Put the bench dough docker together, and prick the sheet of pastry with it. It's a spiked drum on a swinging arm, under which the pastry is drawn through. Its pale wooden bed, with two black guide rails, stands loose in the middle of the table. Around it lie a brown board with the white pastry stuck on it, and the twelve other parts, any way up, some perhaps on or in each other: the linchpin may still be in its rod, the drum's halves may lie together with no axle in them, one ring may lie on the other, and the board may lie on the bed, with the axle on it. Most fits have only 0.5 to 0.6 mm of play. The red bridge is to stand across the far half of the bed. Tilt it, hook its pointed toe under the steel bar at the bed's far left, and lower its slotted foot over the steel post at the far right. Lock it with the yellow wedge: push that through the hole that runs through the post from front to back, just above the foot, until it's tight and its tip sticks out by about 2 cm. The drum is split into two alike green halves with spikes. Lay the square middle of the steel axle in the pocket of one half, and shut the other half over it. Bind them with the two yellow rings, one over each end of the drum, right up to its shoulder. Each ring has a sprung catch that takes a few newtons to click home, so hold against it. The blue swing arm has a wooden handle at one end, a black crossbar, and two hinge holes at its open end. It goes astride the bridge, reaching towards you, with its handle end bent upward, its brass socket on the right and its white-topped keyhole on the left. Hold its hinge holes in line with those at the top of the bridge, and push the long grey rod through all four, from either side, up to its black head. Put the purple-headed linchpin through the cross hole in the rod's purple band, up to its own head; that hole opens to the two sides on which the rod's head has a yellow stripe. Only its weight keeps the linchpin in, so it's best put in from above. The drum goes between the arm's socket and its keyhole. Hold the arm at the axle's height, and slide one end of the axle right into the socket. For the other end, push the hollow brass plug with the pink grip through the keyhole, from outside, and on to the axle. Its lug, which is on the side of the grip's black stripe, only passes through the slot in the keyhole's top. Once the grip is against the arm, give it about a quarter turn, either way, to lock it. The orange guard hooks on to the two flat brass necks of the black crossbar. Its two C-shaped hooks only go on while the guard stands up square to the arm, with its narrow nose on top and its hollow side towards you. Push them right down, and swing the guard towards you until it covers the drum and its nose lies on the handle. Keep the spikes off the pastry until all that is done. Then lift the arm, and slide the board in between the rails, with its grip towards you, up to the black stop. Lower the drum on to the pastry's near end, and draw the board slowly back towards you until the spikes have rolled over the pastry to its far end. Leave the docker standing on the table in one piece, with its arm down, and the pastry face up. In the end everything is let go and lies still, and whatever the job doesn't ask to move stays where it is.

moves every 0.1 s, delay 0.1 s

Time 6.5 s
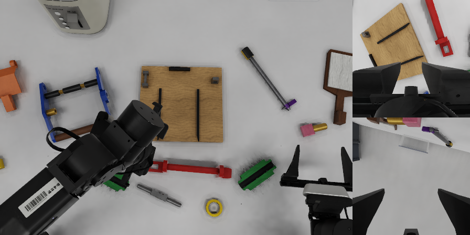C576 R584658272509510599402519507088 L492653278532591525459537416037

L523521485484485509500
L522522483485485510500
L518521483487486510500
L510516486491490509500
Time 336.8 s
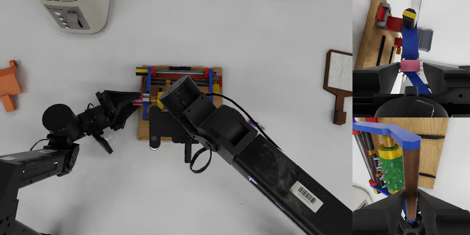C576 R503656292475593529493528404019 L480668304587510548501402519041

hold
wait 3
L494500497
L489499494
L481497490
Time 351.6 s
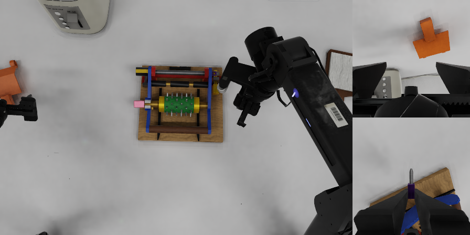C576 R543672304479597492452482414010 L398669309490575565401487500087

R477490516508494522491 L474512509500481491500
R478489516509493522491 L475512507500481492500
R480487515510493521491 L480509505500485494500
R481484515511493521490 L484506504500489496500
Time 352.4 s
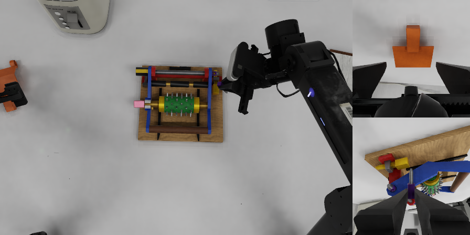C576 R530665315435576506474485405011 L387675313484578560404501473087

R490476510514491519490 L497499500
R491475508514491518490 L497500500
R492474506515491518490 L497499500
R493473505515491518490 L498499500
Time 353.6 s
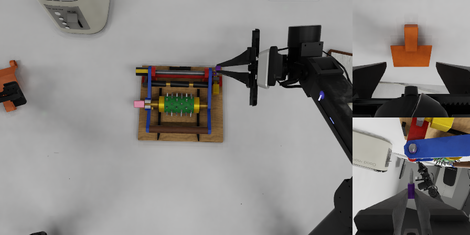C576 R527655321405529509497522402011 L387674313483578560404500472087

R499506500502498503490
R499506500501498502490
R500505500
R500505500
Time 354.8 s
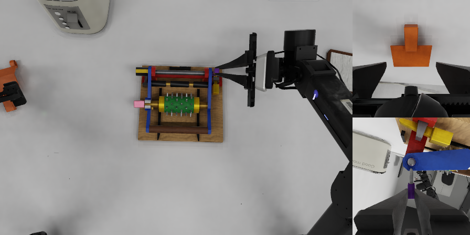C576 R527659321404527508499524403011 L387674313483578560404500472087

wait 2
R501502500
R501503501500500501490
R501505502
R500507502
R500507502
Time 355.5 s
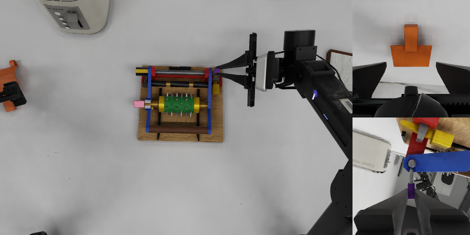C576 R527660322404526508499524403011 L387674313483578560404500472087

R500506502
R500504501
R501502501
R501502501
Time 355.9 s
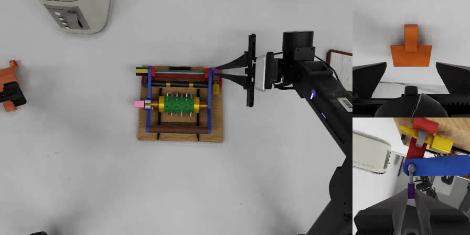C576 R527662322404526507499524403011 L387674313483578560404500472087

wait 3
R500504501
R500506502
R500508503
R500508503
R500506502
R500505502
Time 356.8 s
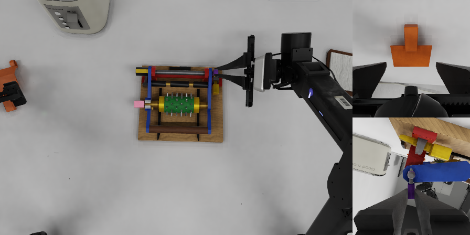C576 R527664323404525507499523403011 L387674313483578560404500472087

R500506502
R500505502
R500503501
hold
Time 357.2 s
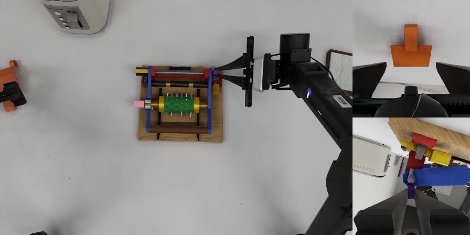C576 R527666323404525507499523403011 L387674313483578560404500472087

hold
R500501501500501500514
R500501501500501500508
R500500501500501499505
hold
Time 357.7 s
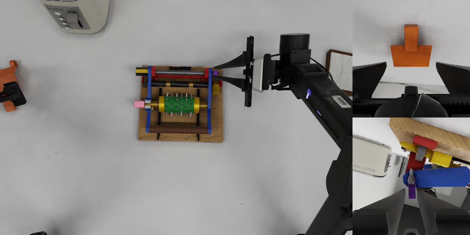C576 R527666323404525508498524403019 L387674313483578560404500472087

hold
hold
hold
hold
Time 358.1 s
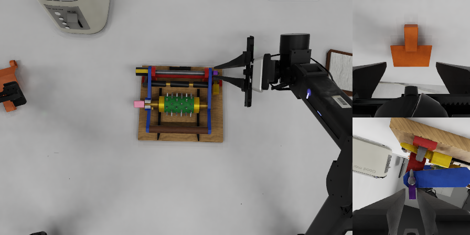C576 R528666324404526508498524403019 L387674313483578560404500472087

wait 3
R505499499 L499505504
R510498499 L497510509
R516496499 L497512511
R516494498 L497509510
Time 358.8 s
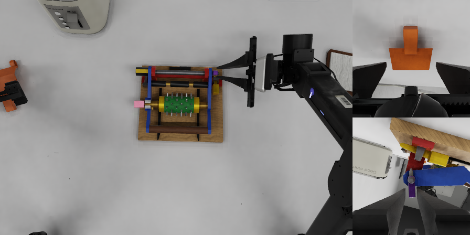C576 R530666323404527509497523403019 L386677315483579559404500472087

R514495497 L498507509
R510496497 L499505508
R507497497 L500504506
R505499497 L499503506
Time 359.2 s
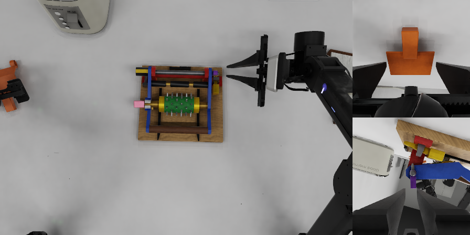C576 R535664323404527509497524403019 L385680317483578560404500472087

R505499498 L499504507
R505499499 L499505507
R505499499 L499505506
R504499499 L499504505
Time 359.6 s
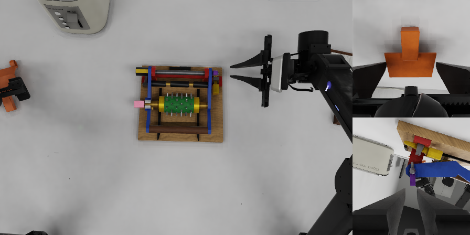C576 R537663323404527509498524403019 L384682319483578560404500472087

L500502504
L501500502
L501500502
hold
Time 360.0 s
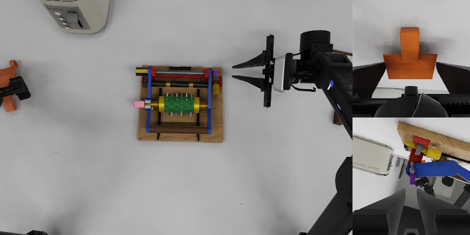C576 R538663323404527509498524403019 L384683320483578560404500472087

hold
hold
hold
hold
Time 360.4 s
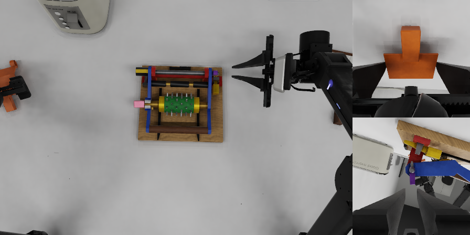C576 R538663322404526508498524403019 L384683320482578560404500472087

hold
L500500500500500500460
L500500500500500500460
L500500499500500500460
L500500499500500500460
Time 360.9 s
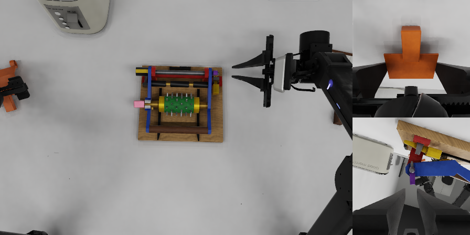C576 R538663322404526508498524403019 L384683321482578560404500472080

L500500500500500500460
hold
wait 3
R497497497501501499524 L500495500
R494494494501502499524 L500491500
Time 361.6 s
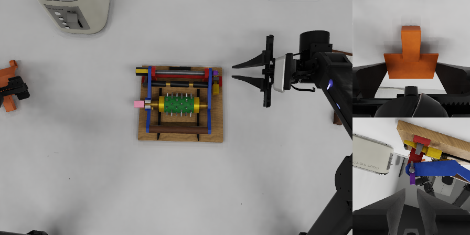C576 R538663322404526508498524403024 L384683321483578560404500472080

R487484487504506499513 L501481500
R479478482505509498500 L502472502
R477474482507511498500 L510474504500501496490
R480475484506512498500 L518482505499502493490
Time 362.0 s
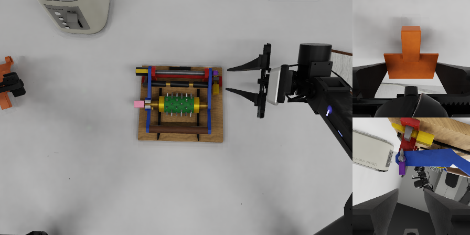C576 R533658315405527516492527404042 L385676321483578560404501472080

R482476484505513498500 L524487505498503491490
R481477482506513499500 L531487506498504489490
R481478480507514499500 L535487507498504487490
R481478480507514499500 L538488506498504486490
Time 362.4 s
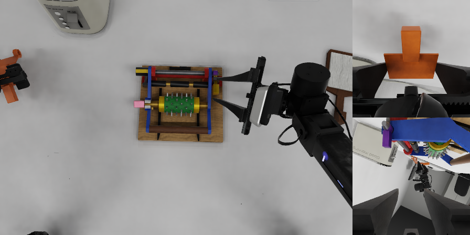C576 R525650305409528530481534408042 L394671324494580559404511475080

R490484491505510500500 L525492503498503490490
R491486491504511500500 L525492501497503490490
R487485485505513499500 L530490501497503489490
R482478479507513500500 L540488502496504486490
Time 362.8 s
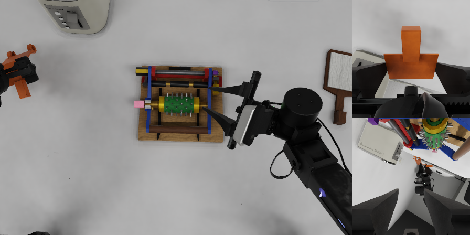C576 R519645298413528542471540413042 L404667325506582557405523478080

R484478482507515500500 L541486499495503486490
R485479483507515500500 L539486497494503486490
R486479483507515500500 L538486495494503486490
R494487491504511501500 L524491496496502491490
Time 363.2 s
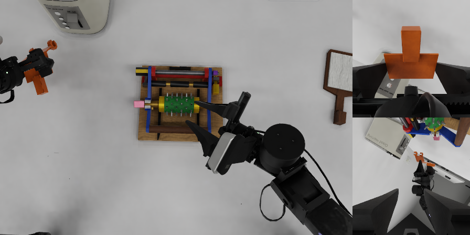C576 R510638289420525555461548422042 L419662325522583552409537481080

R494487492504512501500 L524491494495502491490
R489485487505513501500 L529487493493502490490
R486479482506514501500 L538484492493503487490
R495483492504512501500 L526490493495502491490
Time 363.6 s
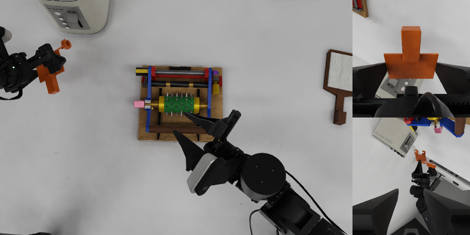C576 R504634282428524565454553429042 L429657324533583546413546480080

R495485493505512502500 L524490491494502492490
R490485488506513502500 L528486489492502491490
R485482483507514502500 L536482486491503488490
R494483492505512503500 L524489489494502491490
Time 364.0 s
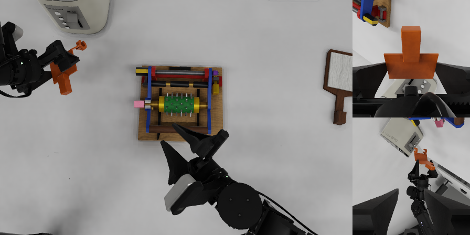C576 R498632276436521574448558438042 L439652321543582538418553479080

R496486495504511503500 L522489488493501492490
R492487494505511503500 L526485486492501491490
R488487491505511503500 L534481482490503489490
R495488496504509504500 L523488487493502492490
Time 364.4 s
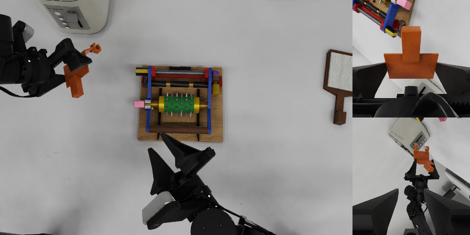C576 R493630272444518581443562447042 L449647317552580531424560475080

R497490506503506504500 L521488485492501493490
R494492514502505504500 L524484482490501492490
R491493517502504503500 L531479478489503490490
R495492511502503503500 L521487484492502492490
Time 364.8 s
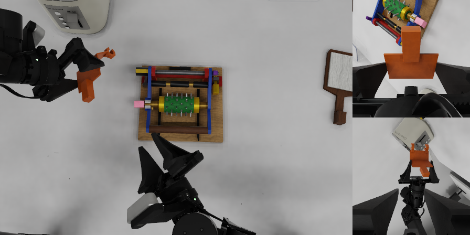C576 R489629274449517584440564451042 L457642312560577522429564471080

R498491508502502504500 L519487483491501493490
R498492508502501504500 L522483480489501493490
R497493510501501504500 L528478475488502491490
R499492507501501503500 L519486482491502493490
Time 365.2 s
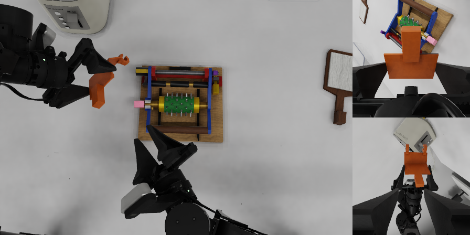C576 R487630277450516585440564452042 L466636306566574513433566465080

R501491503501501504500 L518490483491501494490
R502492501501502503500 L521490482491501495490
R502493501501502503500 L523488481491502494490
R502493501501502503500 L519496487494501495490
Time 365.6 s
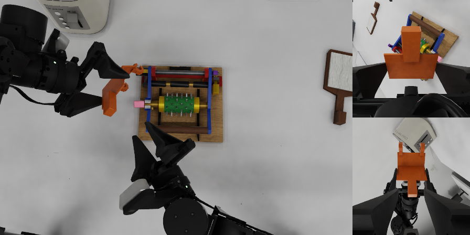C576 R486629278449516585440564452042 L473633300571570504437566459080

R503493501501502503500 L515503493496500497490
R503494501501502503500 L513505496
R502495501 L510503498
R501497501 L508502498
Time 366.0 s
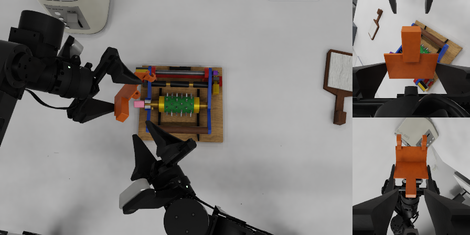C576 R487628278450514585438563453042 L479635298573569500438566456080

L505501498
L505501498
L505502499
L506503499
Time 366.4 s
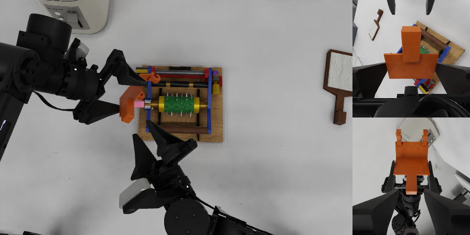C576 R487628279450514586437563454042 L481636298573568501439566456080

L505503499
L503501499
hold
L500498499
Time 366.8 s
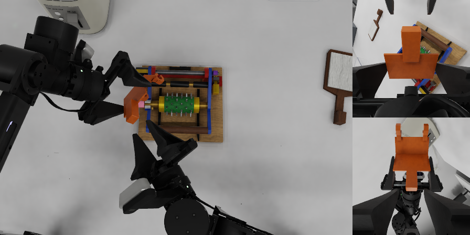C576 R487628279450514586437562454042 L482638298573568501439566456080

L500498498
L500498498
hold
hold
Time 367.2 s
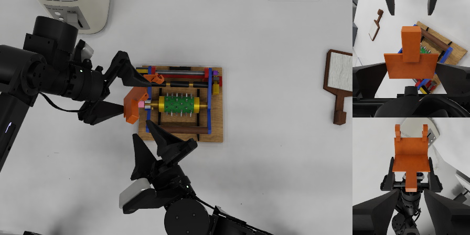C576 R487628279450514586437562454042 L482637298573568501439566456080

hold
hold
hold
R498501504
R495501508
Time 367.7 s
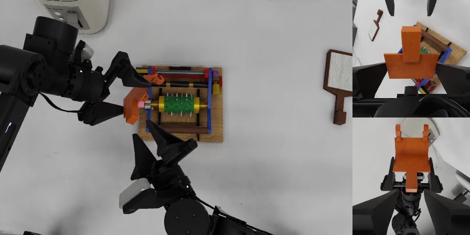C576 R487628279450514586437562454042 L482637297573568500439566456080

R492503512
R491504512
R493503508
R493502506501498500500
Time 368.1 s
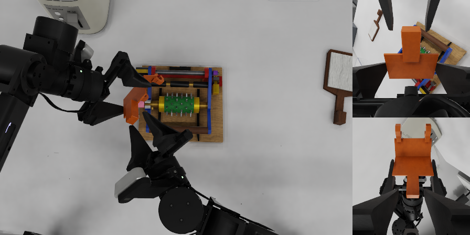C576 R485628283451513586436562454042 L482637297573568501439566456080

R493502507
R493503507
R494503506
R495503505
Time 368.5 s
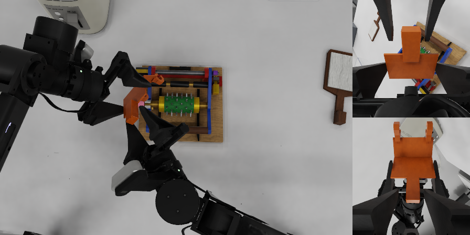C576 R483628286451512586436562454042 L482637297573568501439566456080

R495503506
R494503506
R495503504
R496502501
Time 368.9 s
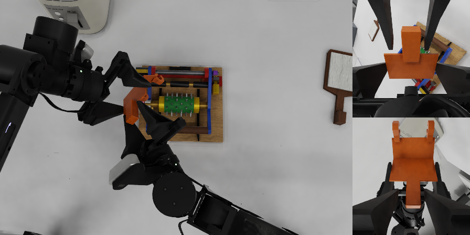C576 R482628288451512586436561454042 L482637297573568501439566456080

R497502500
R498503500
R498503500
R498503500
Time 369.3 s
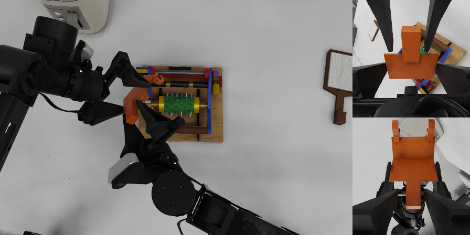C576 R482628288450512586436561454042 L482637297573568501439566456080

R499503499
hold
R500501500500499499460
R500501500500500499460
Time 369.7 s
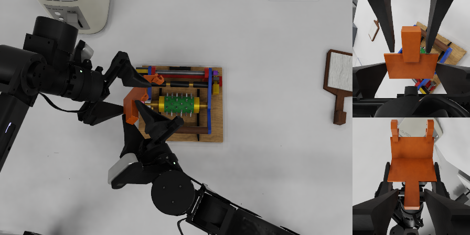C576 R481629288450512586437562454035 L482637297573568501439566456080

R500501500500500500473
R501501500500500500479
R501501500500500500479
R500501500500500500479
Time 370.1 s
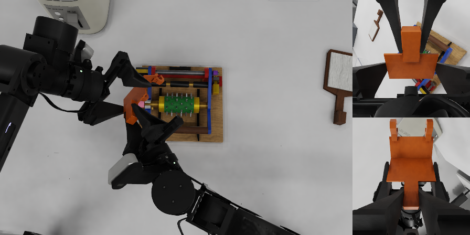C576 R481629288449512585437562453022 L482637297573568501439566456080

hold
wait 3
L500500500499500500514
L500500500499500500509
L500501500499500500507
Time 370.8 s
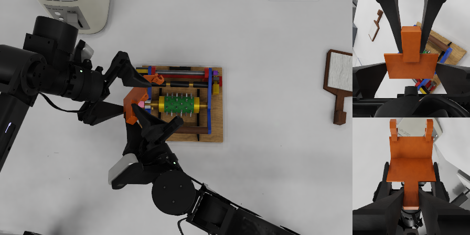C576 R481629288449512585437562453022 L483637297573568500439566456083

L499503501
R500498500 L499503501
R500498500 L499502501
L499502501
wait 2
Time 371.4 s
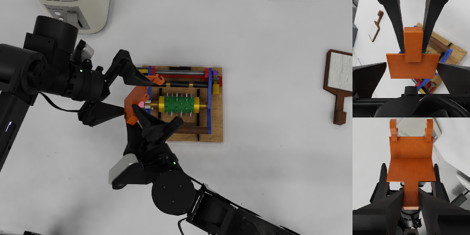C576 R481629288449513585437562453022 L483637297573568500439566456087

hold
L495496500
R500499500 L491492500
R500499500 L484485499
R501499501 L478481497501500500500
L473484492505498502500
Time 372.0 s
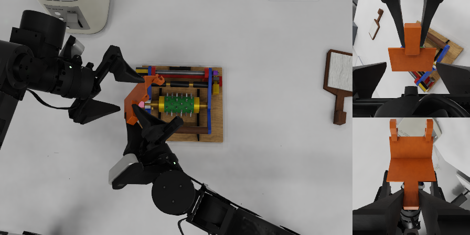C576 R481629288449513585437562453022 L478633298573569501439566456087

R500500501 L471489488508496504500
R499500507495502502490 L469496487512493507500
R498500514491504504490 L467502488515491509500
R500503520486507505490 L467505489517490510500
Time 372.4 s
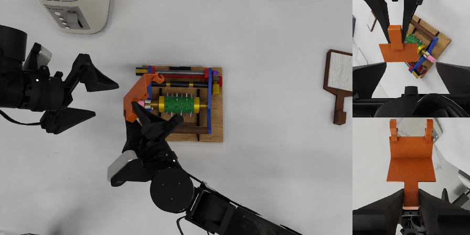C576 R481628290450514586435560453022 L466630293568572513438566458087

R501508523483508505490 L468506490517490510500
R505508524482510506490 L468508490517489510500
R507509523482511507490 L469509491517489509500
R510508521482512507490 L469510491516489509500
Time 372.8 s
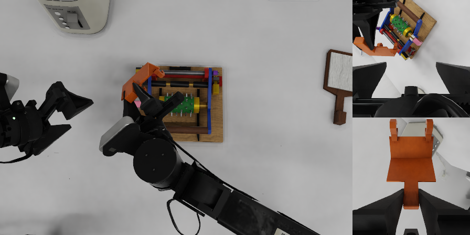C576 R481627299458526587425544451022 L453633287555575537435566463087

R512508520482513507490 L470512492516488510500
R515507519483514507490 L470513491516488510500
R517508517484515506490 L470513492516487510500
R520508515485515506490 L471513493516487509500
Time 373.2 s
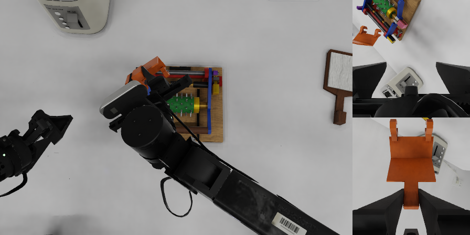C576 R485627307468539586413525457022 L441640281538572558432564464087

R521507514485516506490 L471514494515487509500
R523508512486517506490 L478509496512490507500
R525511510487517506490 L484505499510493506500
R526517509487517506490 L492499501507496503500
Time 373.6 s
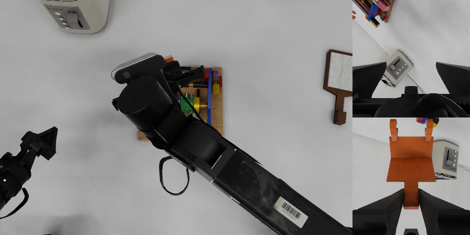C576 R492627313480551584405509472022 L432646277522566572431563463087

R526521509488518506490 L497496502504498501500
R524523507489517505490 L499495503503500500500
R521521505491515503490 L500496502
R517516504493512502490 L500496502
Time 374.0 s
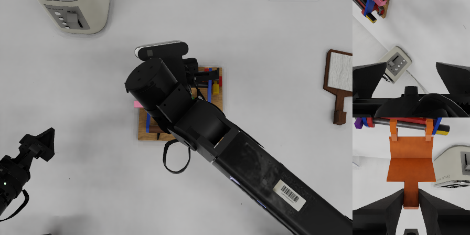C576 R501633316492561579400498492022 L430647277519565574431562463087

R513514505496508501490 L501496502
R509513506498505500490 L501496501
R506513505498504499490 L501498501
R504511505498503499490
